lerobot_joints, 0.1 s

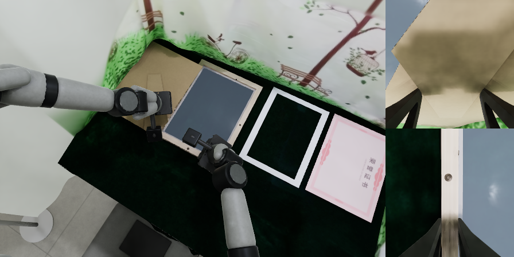R joints -21 37 -38 -104 -19 30 -69, 452 -77 20, -1 42 -91, 100 2 0, 18. L joints -78 21 -104 -74 -22 9 -47, 508 133 70, 33 23 -92, -57 82 0, 63. Camera 237 -164 871, 31 18 -94, 50 -86 0
{"right_j1.pos": -20.8, "right_j2.pos": 37.3, "right_j3.pos": -38.2, "right_j4.pos": -104.0, "right_j5.pos": -19.5, "right_j6.pos": 29.5, "right_j7.pos": -68.7, "right_grip.pos": 20, "left_j1.pos": -77.8, "left_j2.pos": 20.6, "left_j3.pos": -104.1, "left_j4.pos": -73.5, "left_j5.pos": -21.9, "left_j6.pos": 9.1, "left_j7.pos": -47.0, "left_grip.pos": 70}

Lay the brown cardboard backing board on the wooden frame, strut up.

{"right_j1.pos": -21.9, "right_j2.pos": 35.3, "right_j3.pos": -37.5, "right_j4.pos": -101.0, "right_j5.pos": -20.3, "right_j6.pos": 27.8, "right_j7.pos": -69.3, "right_grip.pos": 0, "left_j1.pos": -77.8, "left_j2.pos": 20.6, "left_j3.pos": -104.1, "left_j4.pos": -73.5, "left_j5.pos": -21.9, "left_j6.pos": 9.1, "left_j7.pos": -47.0, "left_grip.pos": 26}
